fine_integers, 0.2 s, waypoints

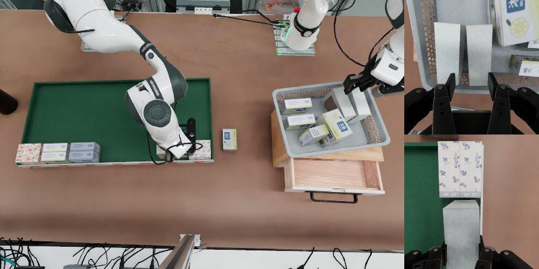R 641 -77 169, -1 1 -100, 100 5 -1, 41. L 475 544 360, -2 2 -100, 18 -98 -2, 50. Camera 880 48 1071, -32 -1 -95, -2 100 0
64134,-7735,16878,-21587,-22667,33,4055,47505,54364,35996,-31079,-2886,246,5017

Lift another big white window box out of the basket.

64111,-7927,14749,-21632,-22746,-78,84,45172,52414,33807,-31194,-3456,-19,5054
